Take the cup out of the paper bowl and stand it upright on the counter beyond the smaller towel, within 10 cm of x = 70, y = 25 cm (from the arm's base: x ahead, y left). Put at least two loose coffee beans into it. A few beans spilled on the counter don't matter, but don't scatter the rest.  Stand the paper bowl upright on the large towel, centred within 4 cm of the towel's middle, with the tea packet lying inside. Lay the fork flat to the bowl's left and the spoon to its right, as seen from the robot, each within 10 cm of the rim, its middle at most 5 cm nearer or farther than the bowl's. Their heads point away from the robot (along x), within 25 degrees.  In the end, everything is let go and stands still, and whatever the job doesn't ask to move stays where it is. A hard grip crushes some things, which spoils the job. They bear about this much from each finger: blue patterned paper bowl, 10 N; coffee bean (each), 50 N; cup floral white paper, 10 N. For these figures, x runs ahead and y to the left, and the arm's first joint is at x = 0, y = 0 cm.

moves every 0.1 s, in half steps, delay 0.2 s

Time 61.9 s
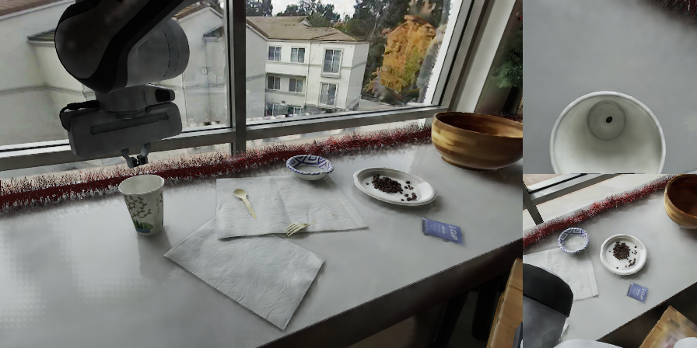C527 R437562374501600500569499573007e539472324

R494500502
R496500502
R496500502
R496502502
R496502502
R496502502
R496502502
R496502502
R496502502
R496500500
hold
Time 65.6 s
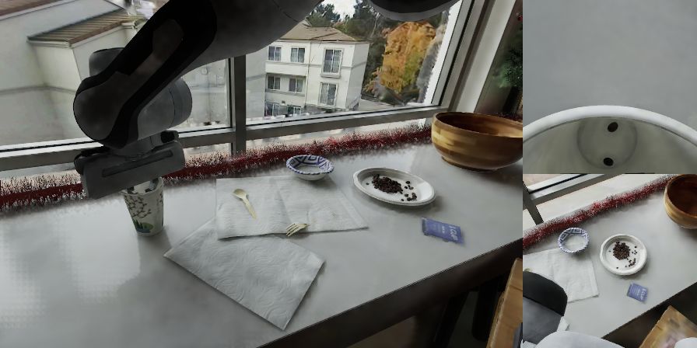C527 R436582374502600499568500573017e535483327

R500448500
R504424498
R506406496
R508398496500500500529
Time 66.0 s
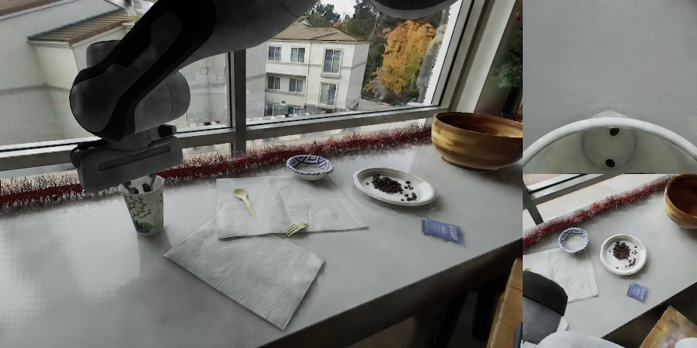C527 R435578374501600500568500573017e535482327

R510398494500500500529
R512428494500500500517
R512458492
R514484492
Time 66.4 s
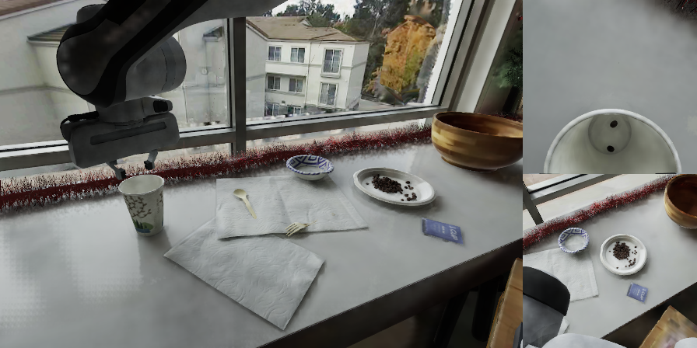C527 R434565375500600500568500573046e537477326

R514498492
R514500492
R512500492
R512500494
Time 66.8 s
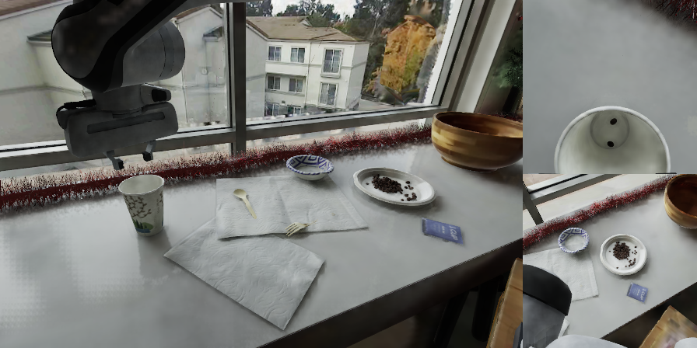C527 R434562375500600500568500573047e538475325

R512500494
R512500494
R512500492
R512500492
R512498494
R510496494
R510496494
R510494494
R510494494
R508494494
R508494494
R508494494
R508494494
R508494494
R534498497500496500484
R556500499500494500484
R580504503502484502500
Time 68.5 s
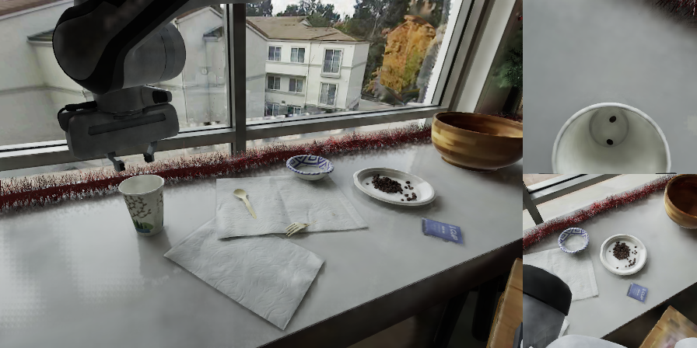C527 R435562374501600500568500573040e538474325

R596506507502476502506
R594504505502474502500
R598504501500468504500
R600504500500464504500
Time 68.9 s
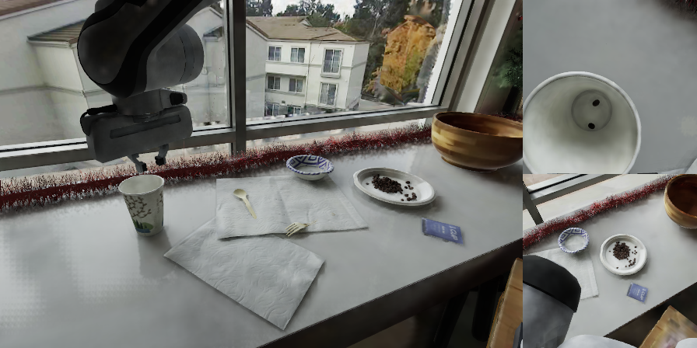C527 R445564376502600500562499579029e543468325

R584502497500468504500
R588502499502468504500
R590504501502464504500
R578502501502470504500
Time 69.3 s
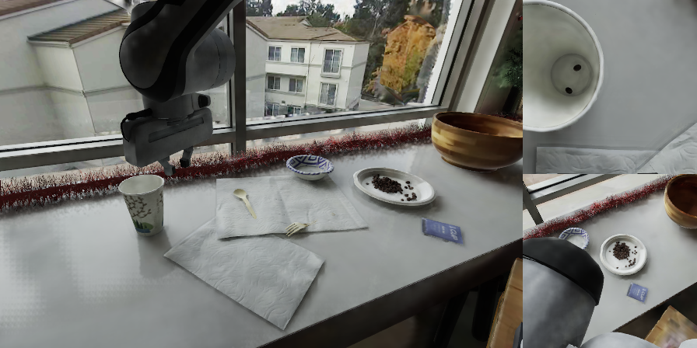C527 R457565376502600499548500588029e550460326

R584504503502468504500
R588504505502464504500
R576502505502470504500
R582502505502468504500
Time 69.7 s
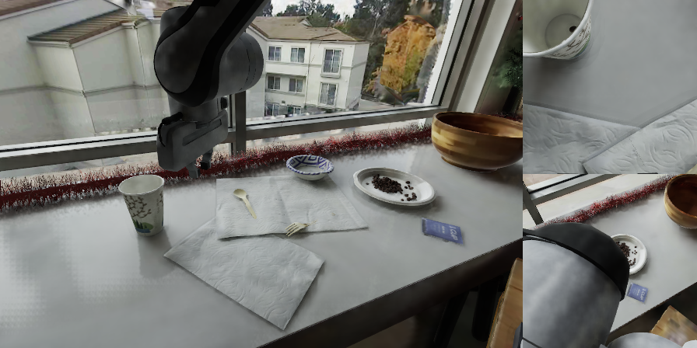C527 R469567377502600499532500595029e556454326

R586504505502466504500
R574502505502470504500
R580504507502468504500
R584504509502464506500
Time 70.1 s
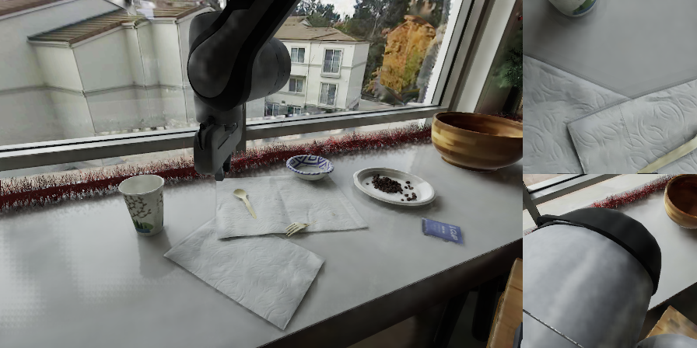C527 R481568378502600499515501599029e561450326

R572502507504470506500
R580502509504468506500
R584502507504466504500
R572502507502470504500
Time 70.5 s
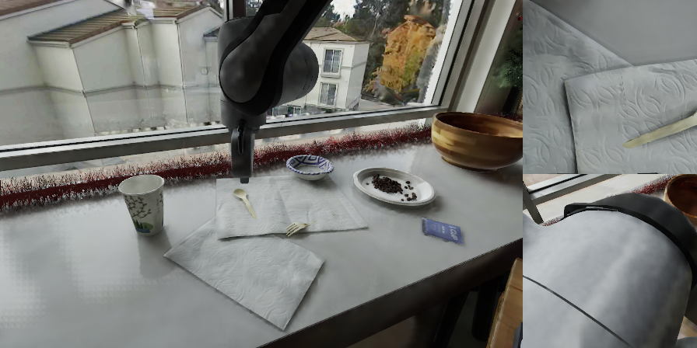C527 R492570378502600499497501600029e567446325

R578502509502470504500
R582502509502466504500
R570502509504470504500
R576502509504468504500
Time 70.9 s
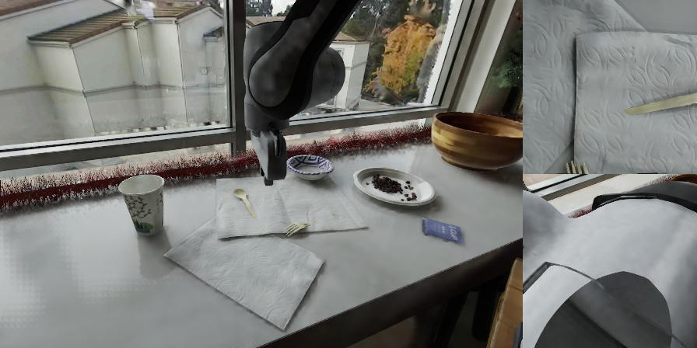C527 R504571379502600498480502598029e572443325

R582502509504466504500
R570502509502472506500
R570502511504474506500
R566500511504476506500
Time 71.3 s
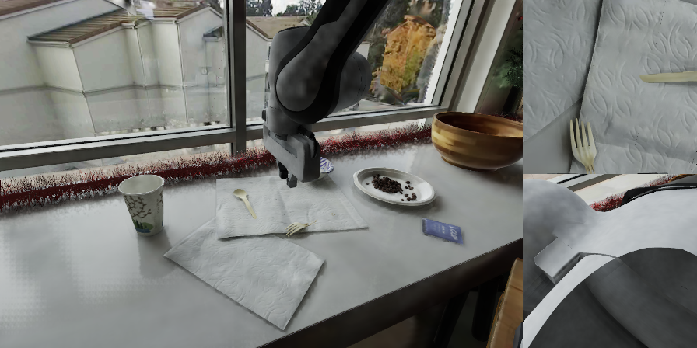C527 R515573380502600498463502593029e577441324

R560500509504478504500
R552500509502482504500
R536498509502488504500
R528498508504492504500
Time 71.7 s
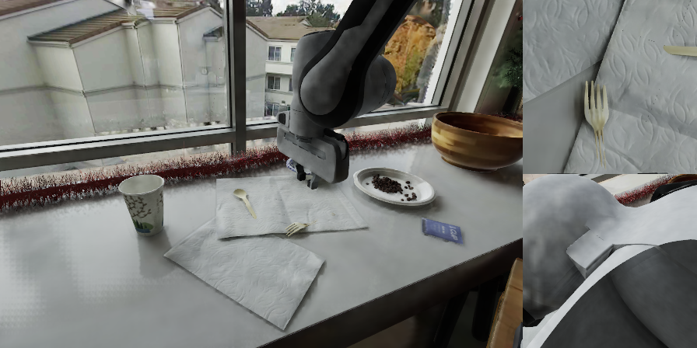C527 R526574380502600499451502587029e580439324

R522496508504496504500
R520498508
R520498510
R522498512
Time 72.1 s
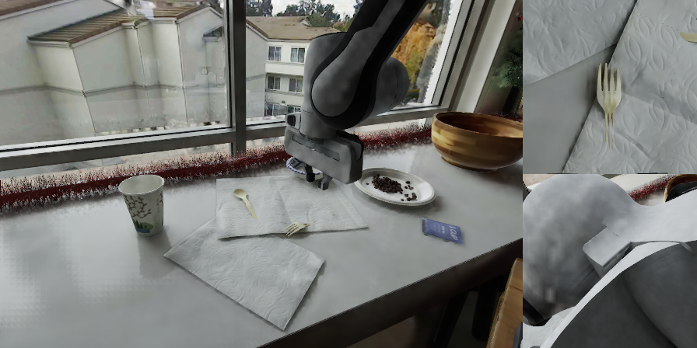C527 R530574380502600498446502584029e582439323

R522498512
R520498514504500504500
R514496512
R508496512
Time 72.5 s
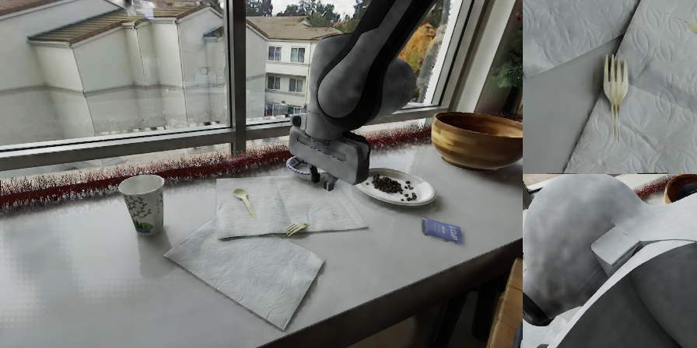C527 R533575380502600498446502584029e583438323

R504494512504502504500
R502496512504502504500
R502496512504504504500
R502496512504504504500
